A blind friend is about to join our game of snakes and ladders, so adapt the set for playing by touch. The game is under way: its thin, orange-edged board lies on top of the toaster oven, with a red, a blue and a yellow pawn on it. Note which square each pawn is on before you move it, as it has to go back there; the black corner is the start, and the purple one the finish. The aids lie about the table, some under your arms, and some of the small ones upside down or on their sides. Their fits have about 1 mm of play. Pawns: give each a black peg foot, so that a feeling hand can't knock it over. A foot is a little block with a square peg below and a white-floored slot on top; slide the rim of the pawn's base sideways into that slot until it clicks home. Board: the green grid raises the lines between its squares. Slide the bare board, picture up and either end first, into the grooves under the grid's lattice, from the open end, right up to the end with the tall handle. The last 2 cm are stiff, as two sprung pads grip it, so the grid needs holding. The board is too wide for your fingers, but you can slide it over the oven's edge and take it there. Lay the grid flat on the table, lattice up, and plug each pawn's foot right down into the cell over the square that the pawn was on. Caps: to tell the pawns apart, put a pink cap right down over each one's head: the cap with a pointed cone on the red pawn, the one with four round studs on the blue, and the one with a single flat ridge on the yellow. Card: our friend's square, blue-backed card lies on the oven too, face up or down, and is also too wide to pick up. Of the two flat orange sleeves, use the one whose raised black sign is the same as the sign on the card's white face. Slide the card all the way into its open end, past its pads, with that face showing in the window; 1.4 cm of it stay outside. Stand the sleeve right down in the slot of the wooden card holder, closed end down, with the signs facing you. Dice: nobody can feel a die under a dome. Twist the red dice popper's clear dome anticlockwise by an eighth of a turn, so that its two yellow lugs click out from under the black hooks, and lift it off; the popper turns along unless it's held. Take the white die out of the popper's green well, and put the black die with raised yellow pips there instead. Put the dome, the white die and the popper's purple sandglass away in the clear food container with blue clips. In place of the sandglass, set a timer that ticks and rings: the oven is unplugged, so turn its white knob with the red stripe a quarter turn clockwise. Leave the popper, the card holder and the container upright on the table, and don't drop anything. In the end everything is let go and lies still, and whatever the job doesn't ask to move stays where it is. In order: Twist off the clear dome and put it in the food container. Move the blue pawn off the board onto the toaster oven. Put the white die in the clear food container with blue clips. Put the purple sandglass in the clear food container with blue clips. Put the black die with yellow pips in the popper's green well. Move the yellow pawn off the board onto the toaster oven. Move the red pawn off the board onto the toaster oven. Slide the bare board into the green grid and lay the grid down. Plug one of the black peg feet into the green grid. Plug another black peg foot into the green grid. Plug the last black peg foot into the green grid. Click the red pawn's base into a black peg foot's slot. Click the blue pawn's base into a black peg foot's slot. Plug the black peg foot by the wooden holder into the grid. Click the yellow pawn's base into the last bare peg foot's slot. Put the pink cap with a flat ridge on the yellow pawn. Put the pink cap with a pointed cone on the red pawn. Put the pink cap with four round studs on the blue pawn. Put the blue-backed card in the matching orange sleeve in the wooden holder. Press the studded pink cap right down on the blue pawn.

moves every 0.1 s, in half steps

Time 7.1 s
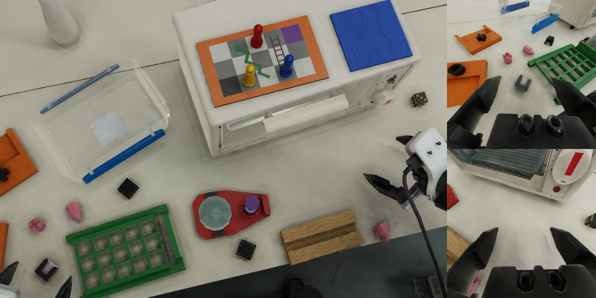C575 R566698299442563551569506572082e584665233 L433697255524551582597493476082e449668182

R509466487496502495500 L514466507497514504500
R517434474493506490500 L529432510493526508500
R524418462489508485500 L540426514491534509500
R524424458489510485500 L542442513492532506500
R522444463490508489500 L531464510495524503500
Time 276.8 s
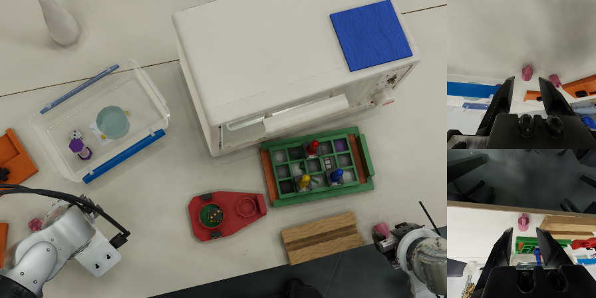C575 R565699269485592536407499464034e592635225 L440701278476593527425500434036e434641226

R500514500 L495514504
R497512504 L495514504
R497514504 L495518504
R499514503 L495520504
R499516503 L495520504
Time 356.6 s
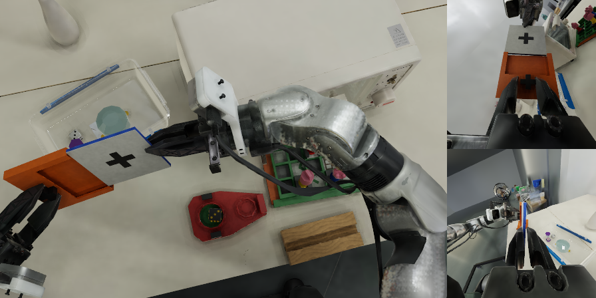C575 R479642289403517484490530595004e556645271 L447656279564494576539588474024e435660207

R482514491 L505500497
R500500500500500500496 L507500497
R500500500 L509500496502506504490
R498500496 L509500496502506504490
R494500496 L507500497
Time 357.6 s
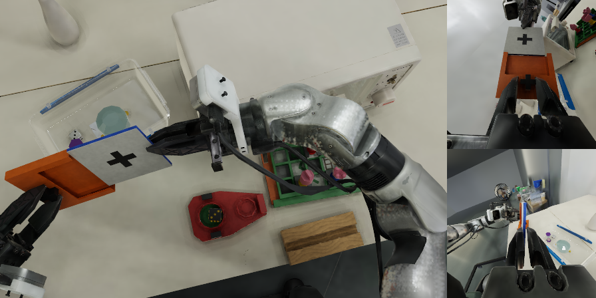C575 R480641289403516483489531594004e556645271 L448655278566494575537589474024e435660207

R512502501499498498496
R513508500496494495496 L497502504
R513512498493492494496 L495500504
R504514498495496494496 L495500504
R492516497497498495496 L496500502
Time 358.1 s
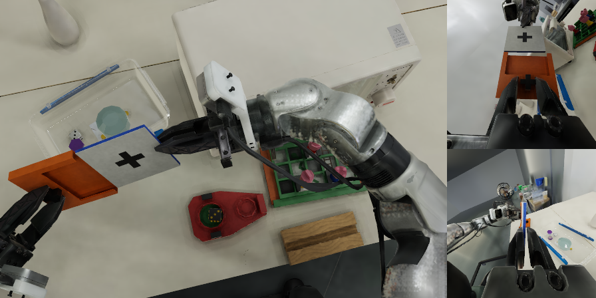C575 R482642289403516480486533593004e556644271 L449656278567495574537589473024e435660207

R492512497
R493510499
R497508499
R497506499
R497506499
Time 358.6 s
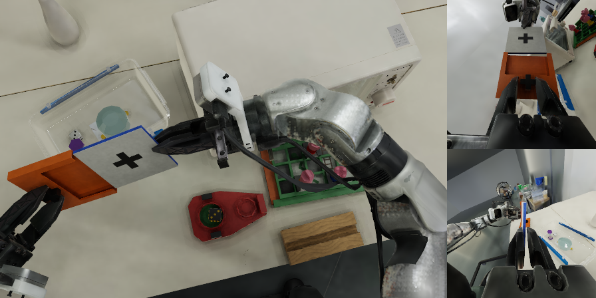C575 R482642289404517480487533593004e556644271 L448655278566495575537589474024e435660207

R498506496
R499506498
R499504498
R500504500
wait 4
R499502498
R501502497503502501496
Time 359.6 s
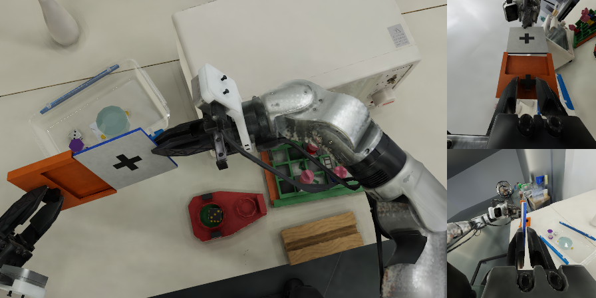C575 R481643289404518480487534593004e556644271 L448656278566495575537589474024e435660207

R500502496
R503500496504504505496
R502494499504504505496
R499494498
R497494499
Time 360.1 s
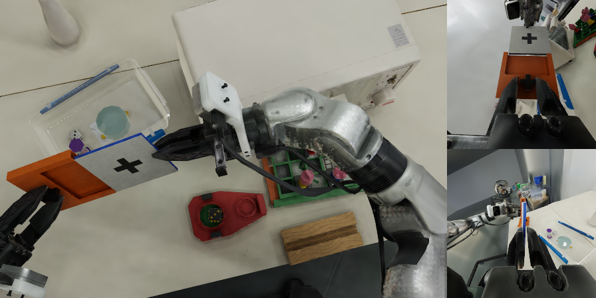C575 R481644288403519482488531594004e557646270 L448656278566495575537589473024e435660207

R497494499
R496494500
R495496498
R490498498
R485498496
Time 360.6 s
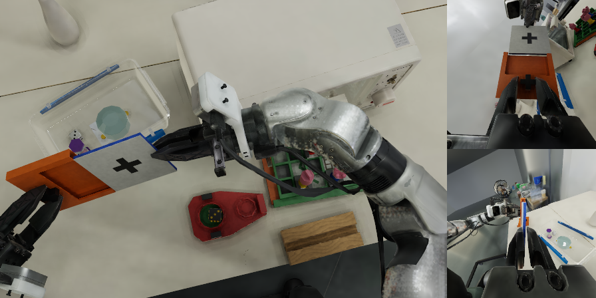C575 R481644288403519482489531594004e557646270 L448656278565495575537589473024e435660207

R485498496
R500500500500500500496 L502496499
R500500500 L504494500
L504494500
L503494501
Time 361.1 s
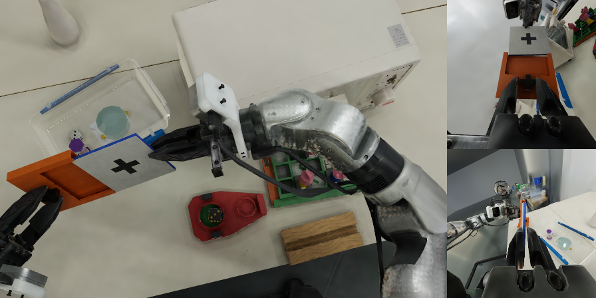C575 R480644288403518482489531594004e556646270 L448656278566496575537589473024e435660207

L503494501
R504498500 L503494501
R510496502 L503494501
R514496502 L502496499
R512492507497500508496
R509488509495500513496 L496500502
R501490511497500512496 L495504503
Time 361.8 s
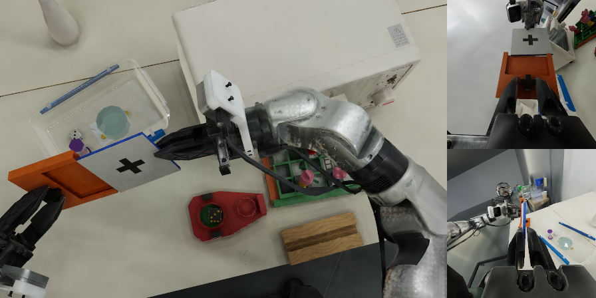C575 R482644288403515481487532594004e557647270 L449655278567494574537589474024e435660208

R494492507500502509496 L494504501
R494494505 L496506500
R497494504 L499504498
R499494503
R501494502
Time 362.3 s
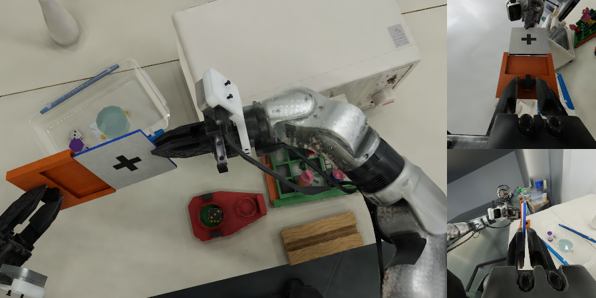C575 R481644289403513482487532594004e556647270 L448656278566495575537589474024e435660207

R501494502
R501496502
hold
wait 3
R499500498
hold
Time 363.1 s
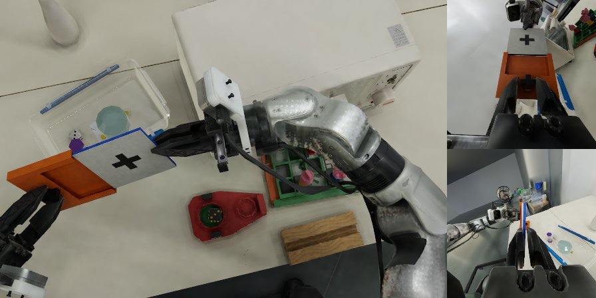C575 R481643289402512482487532594004e556647270 L448655278566495575537589474024e435660207

R496502497
R496502495
R494502496
R494502496
R494502496
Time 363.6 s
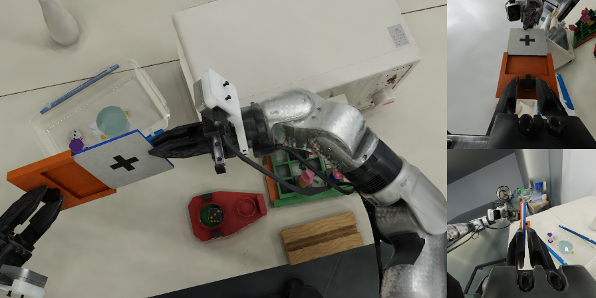C575 R480644289402512482487532594004e556648270 L448656278566495575537589473024e435660207

R495502498
R494502496
R492502497
R492502497
R492504497
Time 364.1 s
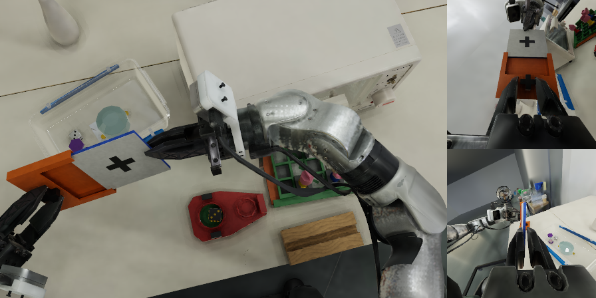C575 R479644288402512482487532594004e555648270 L448655278566495575537589474024e435660207

R495502498
R497502499
hold
hold
R495504498
R492504497
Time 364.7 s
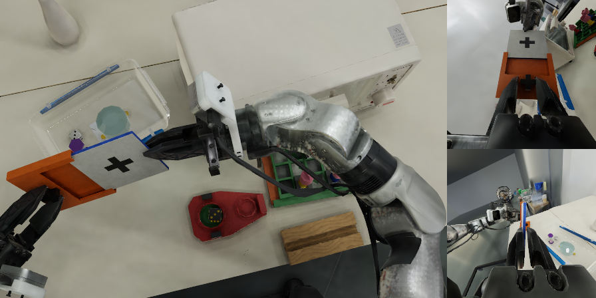C575 R479644288402512482487532594004e555648270 L448655278566495575537589474024e435660207

R489504496
R489504496
R487504495
R485504496
R487504495
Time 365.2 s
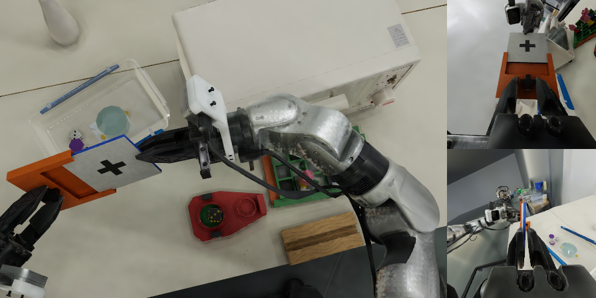C575 R476645287402512482487532594004e553649270 L448655278566495575537589474024e435660207

R488504497
R485504496
R485504496
R485504496
R485506496
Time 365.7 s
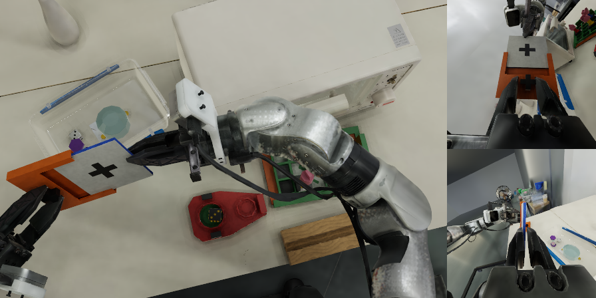C575 R473646287402512482487532594004e551650271 L448655278566495575537589474024e435660207

R488504497
R488504497
R485504496
R485504496
R485506496
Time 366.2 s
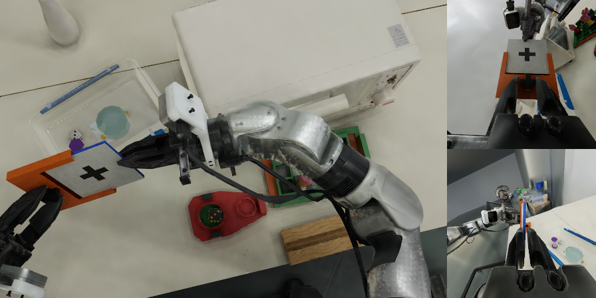C575 R470647286402512482487532594004e549650271 L448655278566495575537589473024e435660207

R485506496
R487506495
R487504495
R485504496
R485504496
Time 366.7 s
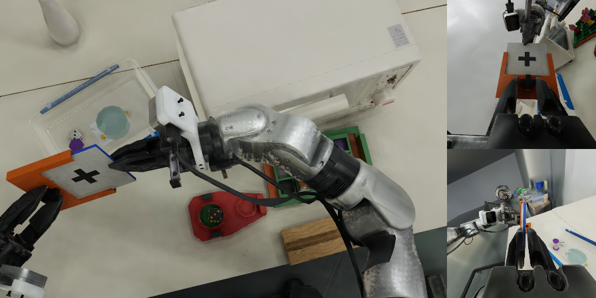C575 R468648285402512482487532594004e547651271 L448655278566495575537589474024e435660207

R485506496
R485506496
R485504496
R484506494
R483506492
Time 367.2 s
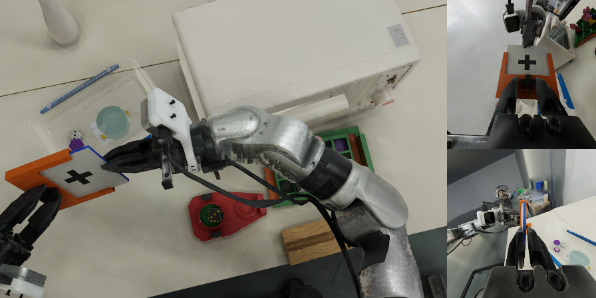C575 R465649285402512482487532594004e545651271 L448656278566495575538589474024e435660207

R484506494
R484506494
R482506495
R485506496
R485506496
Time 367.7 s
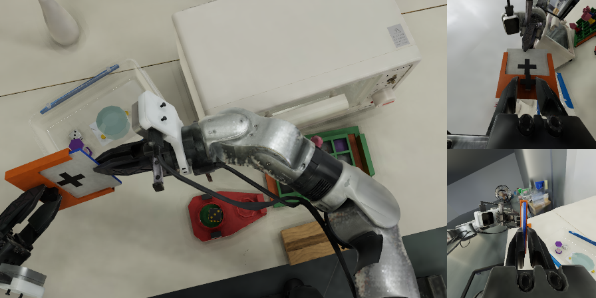C575 R463650285402512482487532594004e543651271 L447656279565495576538589473024e435660207

R481506492 L504498498
R500500500500500500496 L505498497
R500500500 L508496498
R498500496 L510496498
R496502497 L508498498
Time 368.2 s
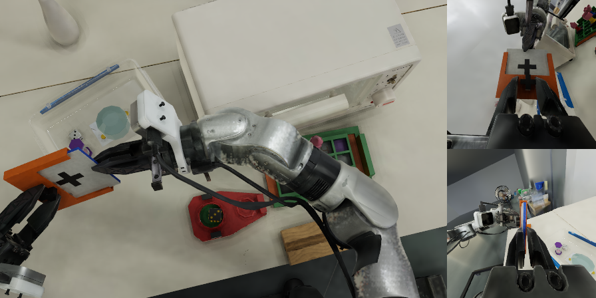C575 R462650285402511482486532594004e542651270 L447656279565495576538588473024e435660207

R496502497 L508498498
R496502497 L506498499
R496502497 L502498499
R496502495 L497500499
R496502495 L496500497502502499521
R496502495 L498500496502502499521
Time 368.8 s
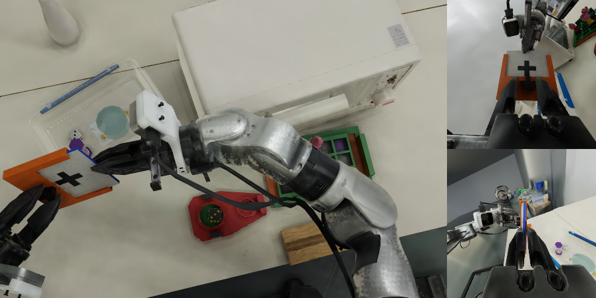C575 R462650285402512482487533594004e542652270 L448656278567495574536589474033e435660208

R498500496 L497500499499500498518
R502496499 L493504503
R502496499 L491506504496494497500
L491506504496494497500
L493506503
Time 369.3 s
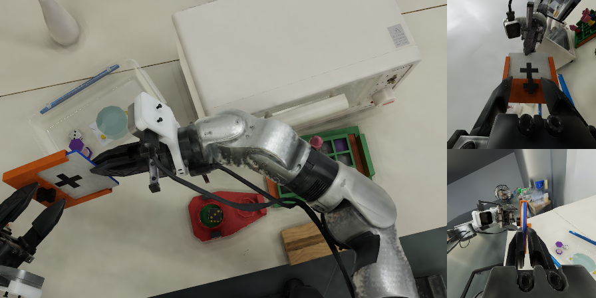C575 R462650285402512482487533594004e542652270 L447655278566494575537589474043e435660208

L496506502
L498504501
L494500487
L493494470
R527504492506496488496 L492488460
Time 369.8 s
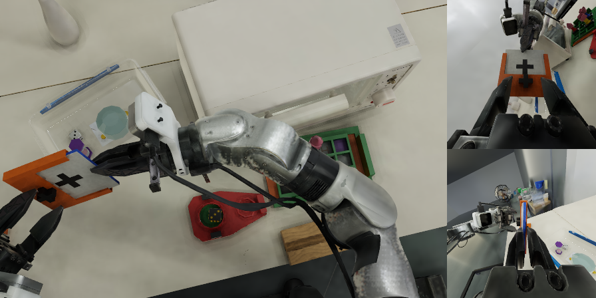C575 R462650285402513482487532594004e543651271 L446657275565497576537588472043e435659206

R556510482513492476496 L492478460
R551510482512492479496 L496478473506502499500
R550516474511490477496 L498484486
R560520476511490473496 L500488496
R554520483510494475496 L499494498
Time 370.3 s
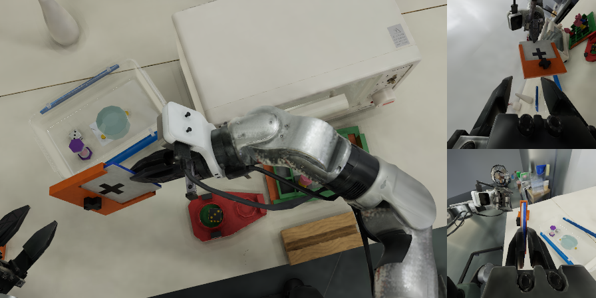C575 R475652282407531480487524596004e553647271 L445655271566495575537589473043e434657202

R553520477510492473496 L498494501
R560524476511492473496 L498494501
R556522487510494475496 L497496499
R558524482508492474496
R565524483510494471496 Le504510500
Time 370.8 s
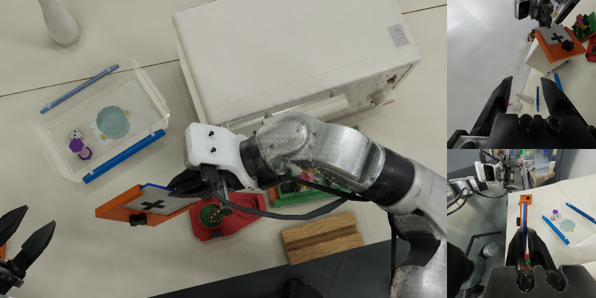C575 R487655278416549478485518597004e561642269 L445654271566495575537589474043e434657202

R557522491510498475496 Le504512500
R558524486510496473496
R564528485512494470496
R558524492511498473496
R559526490510496473496
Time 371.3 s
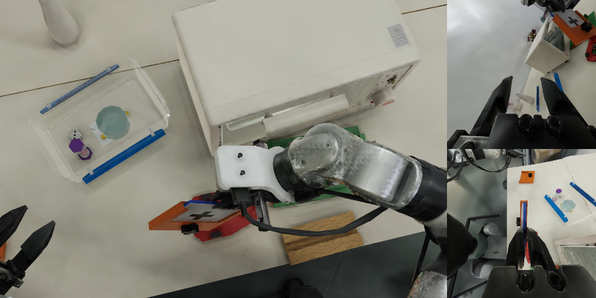C575 R500659274428566480483512598004e568636266 L445654271566495575537589474043e435658202

R567528488510496471496
R559524494510498473496
R560526492510496473496
R566528491510496471496
R561526498510500473496
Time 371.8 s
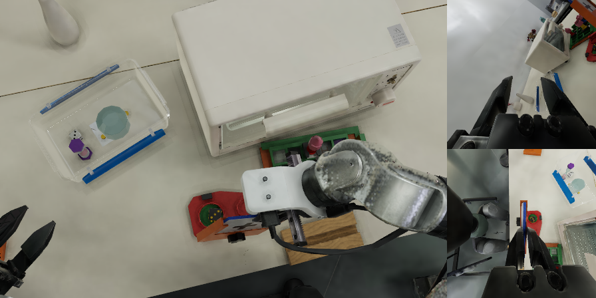C575 R513663271443580483480506598004e574632261 L445654271566494575537589474043e435658202

R561526493510498473496
R569528492510496469496
R562524495510498473496
R557524495508496474496
R558524497508498474496
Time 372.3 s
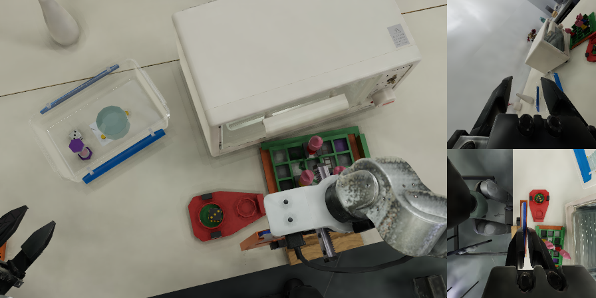C575 R525666268460591487475503597004e579629256 L445654271566494575537589474043e435658202

R561524498508498474496
R539518499505500482496
R532514503505500487496
R531514501503500488496
R535514503503502488496
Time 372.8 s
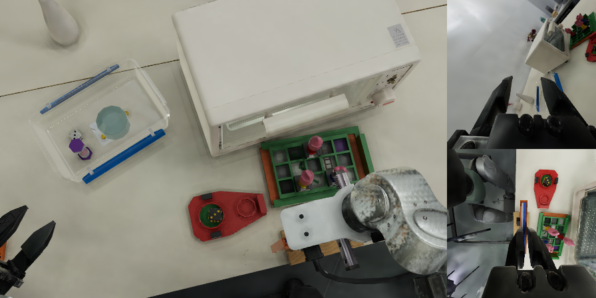C575 R532669266471595490472501596004e582627251 L445654271566494575537589474043e435658202

R528514502501502488496
R524512504499502489496
R523512502499502489496
R524512504502502490496
R524512504502502490496
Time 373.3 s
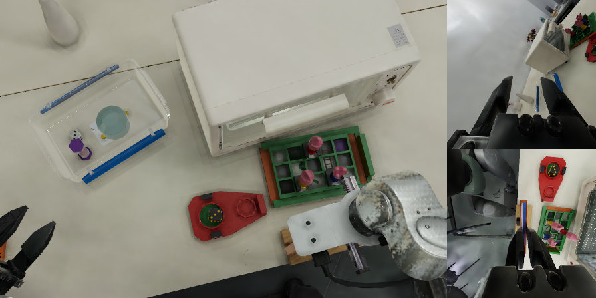C575 R536670266478597491469501595004e583626250 L445654271566494575537589474043e435658202

R520510504501504493496
R513508505500506496496
R511508504498506496496
R507508506496506497496
R507506506497506499496
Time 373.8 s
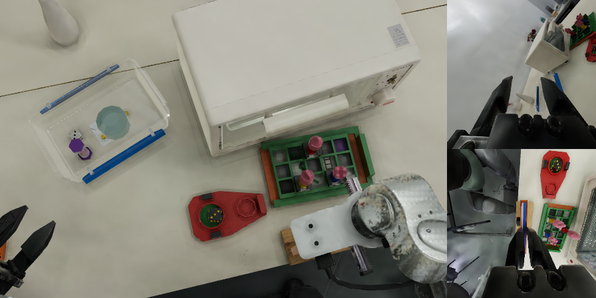C575 R537670265480598492468501595004e583626249 L445654271566494575537589474043e435658202

R507506506497506499496
R508506507499506498496
R505504506
R504502505
R501502502
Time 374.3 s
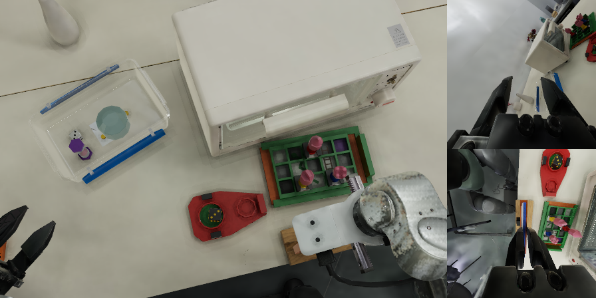C575 R538671266480598492470502595004e583626249 L445654271566494575537589474043e435658202

hold
hold
hold
hold
R499504503498502501496
R501510506
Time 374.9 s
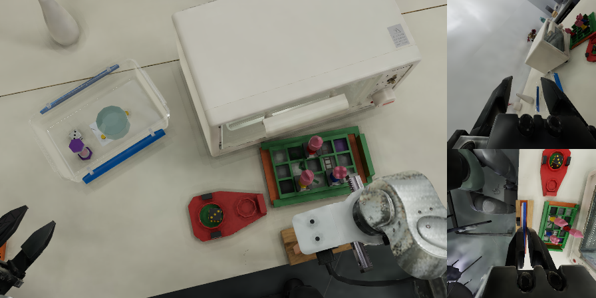C575 R538672266480598491471503596004e583627249 L445654271566494575537589474043e435658202

R501512511498504501496
R502512513501504502496
R500506509
R500502504
hold
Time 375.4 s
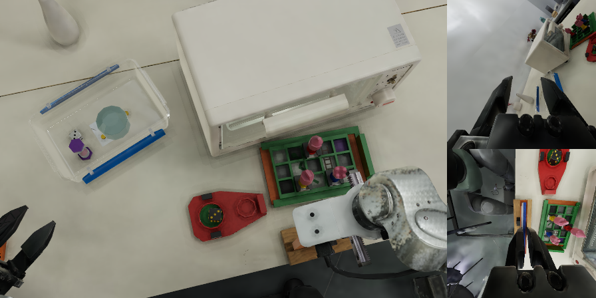C575 R539674268479597491473503596004e583627249 L445654271566494575537589474043e435658202

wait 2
R500502500
R500506500
R500508500
R500510500
R499510498
